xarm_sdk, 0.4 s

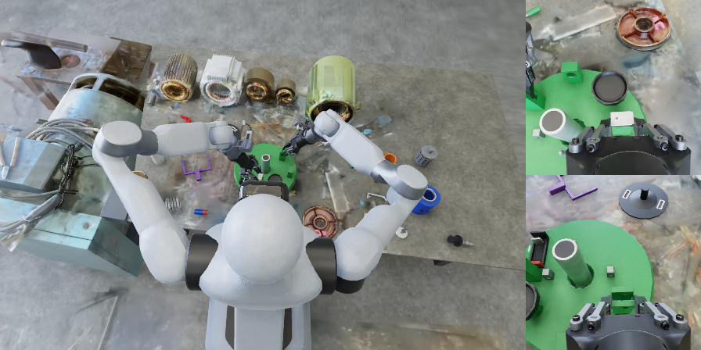R 571 -84 101, 13 49 -86, 96 -26 0, 30. L 426 14 119, -13 -48 -87, -97 26 0, 30. Camera -170 2 1291, 46 0 -89, 2 -100 1
right.set_servo_cartesian([570.7, -84.1, 101.1, -179.9, -30.5, 74.6])
right.set_gripper_position(289)
left.set_servo_cartesian([425.9, 13.8, 119.4, -179.9, -30.1, -105.2])
left.set_gripper_position(287)

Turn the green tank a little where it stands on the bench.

right.set_servo_cartesian([561.8, -91.0, 100.1, -180.2, -29.7, 69.4])
right.set_gripper_position(0)
left.set_servo_cartesian([429.3, 23.0, 119.5, -180.1, -29.7, -110.5])
left.set_gripper_position(0)
